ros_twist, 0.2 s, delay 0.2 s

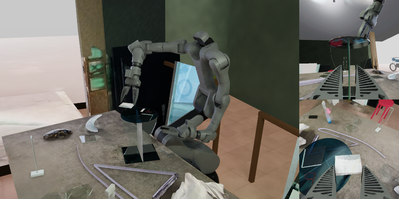R 585 110 348, 35 36 -86, 72 -70 0, 82. L 378 225 164, 96 -9 27, -9 -100 -1, 39. Camera 1006 1690 959, -32 -88 -34, -94 34 0

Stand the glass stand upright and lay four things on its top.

right_twist: {linear: {x: -0.010, y: 0.077, z: -0.029}, angular: {x: -0.02, y: 0.05, z: 0.04}}
right_gripper: {position: 0.079}
left_twist: {linear: {x: 0.000, y: 0.000, z: 0.000}, angular: {x: 0.00, y: 0.00, z: 0.00}}
left_gripper: {position: 0.040}
